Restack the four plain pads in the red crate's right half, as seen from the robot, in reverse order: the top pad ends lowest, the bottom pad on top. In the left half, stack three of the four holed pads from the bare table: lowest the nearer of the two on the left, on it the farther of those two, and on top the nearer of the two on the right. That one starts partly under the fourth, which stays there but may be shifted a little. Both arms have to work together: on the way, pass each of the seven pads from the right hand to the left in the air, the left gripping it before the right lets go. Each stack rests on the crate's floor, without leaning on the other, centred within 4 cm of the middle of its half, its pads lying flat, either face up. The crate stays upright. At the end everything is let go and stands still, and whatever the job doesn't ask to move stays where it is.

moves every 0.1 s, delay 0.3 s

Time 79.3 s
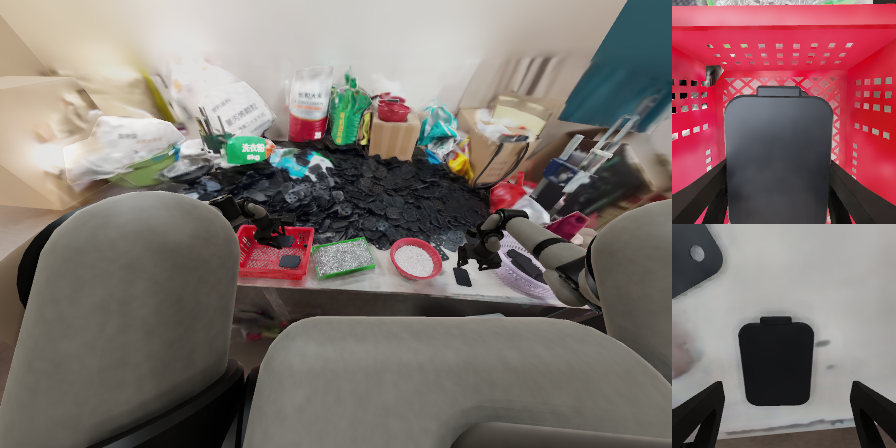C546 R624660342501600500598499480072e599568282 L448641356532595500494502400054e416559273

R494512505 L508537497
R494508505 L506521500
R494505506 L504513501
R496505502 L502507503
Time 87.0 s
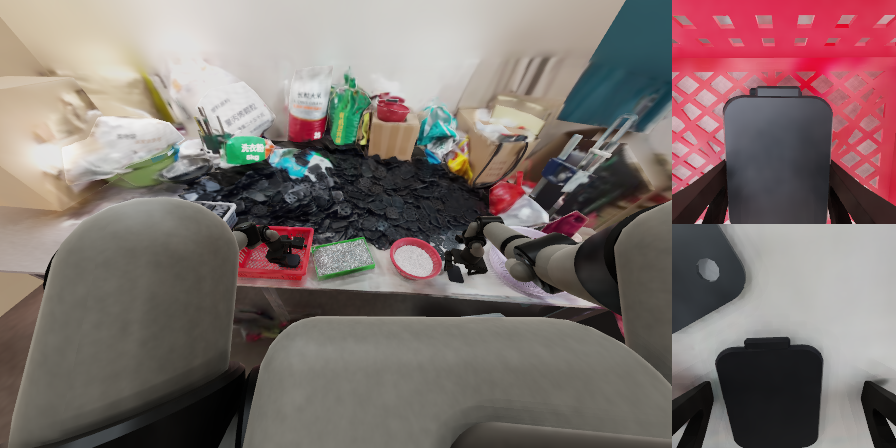C546 R618670344500600498598500478085e589568291 L449665354526596498494500400054e424571277

R498501500500500501460 L500499501500500500514
R499501500500500501460 L500499501500500500510
R501500499499500500474 L500499500500500500507
R500500499499500500492
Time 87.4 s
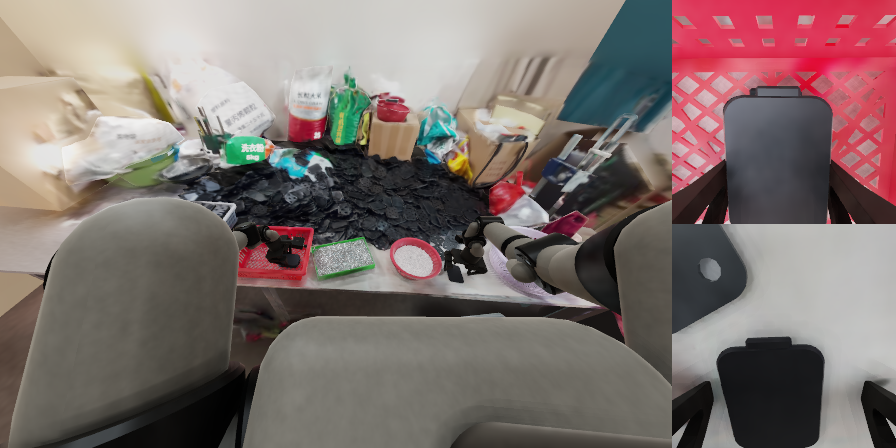C546 R618670344500600499598500478072e589568291 L449665354526596498494500400056e424571277

R499500499500500500492
R499499500500500500492
R499498499 L500497500
R501495499 L500495500
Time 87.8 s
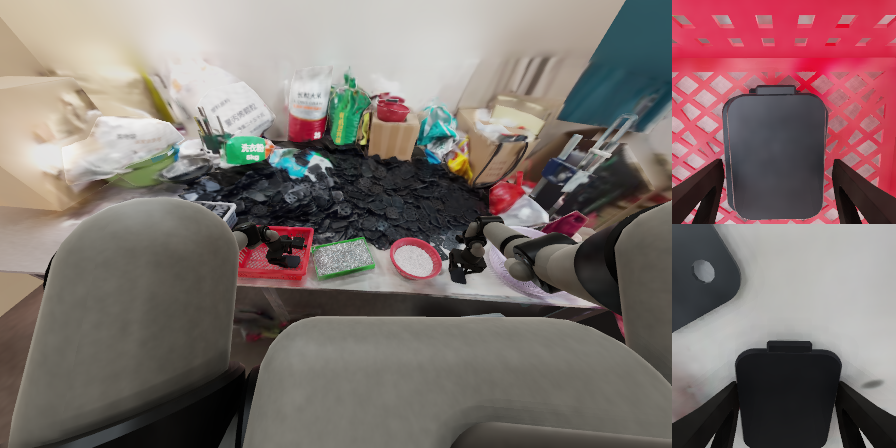C546 R618669344500600498598500478054e589568291 L449665354526596498494499400063e424571277

R500482501501500501490 L499490500
R501471501502499500490 L501484500
R500453500507495503490 L498469499500499499500
R491444500511491507490 L498455500
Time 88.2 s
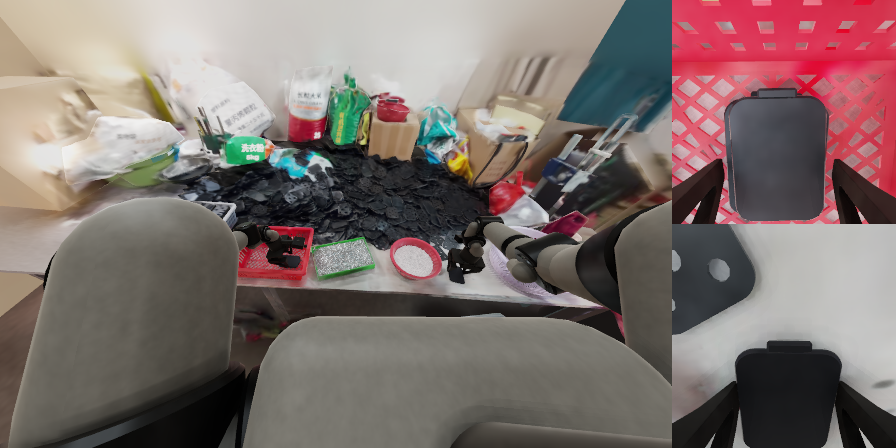C546 R614668345497600499598503479054e593567288 L450664355527596499494500400063e423570277

R480447498515485510490 L497445500499500496500
R473454500518483512490 L496440499499500493500
R462464497517481515490 L506444498499500486500
R459469497517481515490 L517448500499500479500
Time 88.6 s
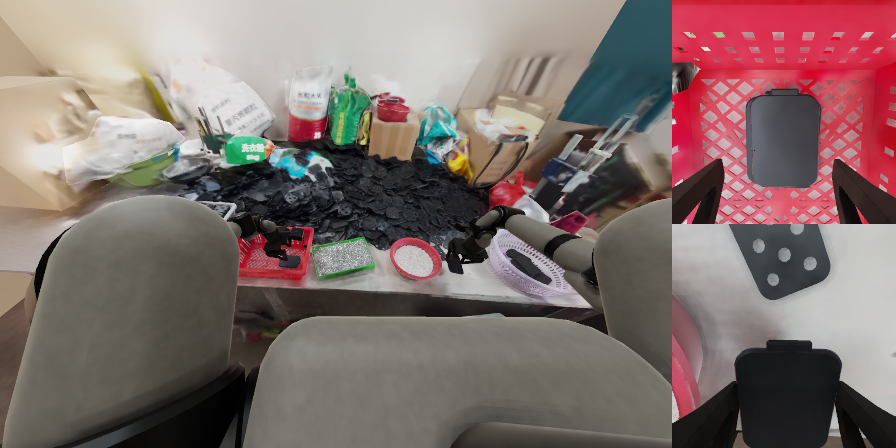C546 R608648349487598515599514494054e607559275 L451648355531595499495501400063e418563274

R456472499518481515490e513481476 L530465499499500475500
R455476499519481515490e510487481 L539481497499499474500
R453482498518481515490 L544492494497499472505
R452481500518481515490 L547494495497500472505
